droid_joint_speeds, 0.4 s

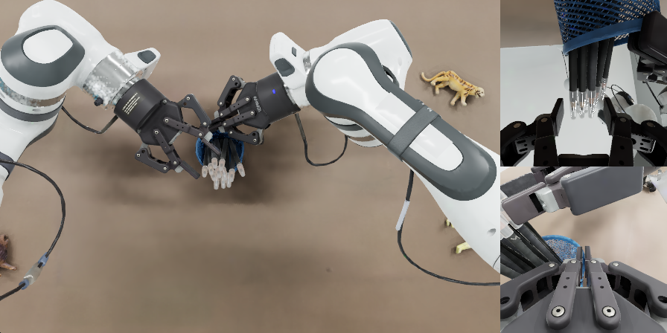R joints -1 49 33 -79 45 121 -110, 605 73 104, -28 84 -47, 95 32 1, 6. L joints -10 46 -5 -75 -60 70 -39, 534 81 160, -65 -74 -19, 71 -67 22, 50. Camera 437 13 883, 12 -1 -99, -1 -100 1

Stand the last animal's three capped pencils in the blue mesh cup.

[0.00, 0.00, 0.00, 0.00, 0.00, 0.00, 0.00, 1.00, 0.00, 0.00, 0.00, 0.00, 0.00, 0.00, 0.00, 0.42]
